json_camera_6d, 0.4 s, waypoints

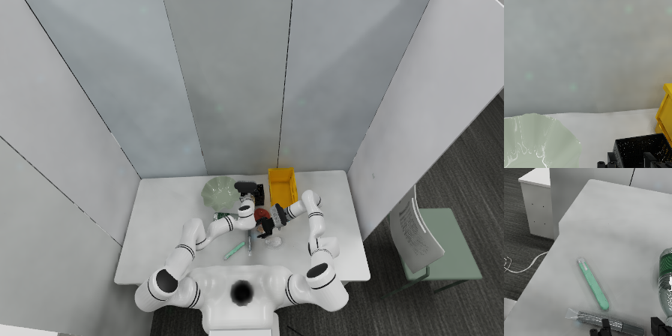R 30 297 1334, -70 50 51, -29 -85 44, 48. L -8 113 1423, 4 -23 97, 100 3 -4, 29. Camera 1371, -1 -57 -82
{"right": {"position": [0.030, 0.297, 1.334], "rotation": [-0.657, -0.161, -0.736, -0.288, -0.850, 0.442], "gripper": 0.048}, "left": {"position": [-0.008, 0.113, 1.423], "rotation": [0.022, -0.972, -0.234, 0.999, 0.031, -0.037], "gripper": 0.029}}

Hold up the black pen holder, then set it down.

{"right": {"position": [0.030, 0.297, 1.335], "rotation": [-0.656, -0.162, -0.737, -0.286, -0.850, 0.442], "gripper": 0.047}, "left": {"position": [-0.009, 0.113, 1.428], "rotation": [0.023, -0.972, -0.236, 0.999, 0.032, -0.035], "gripper": 0.029}}
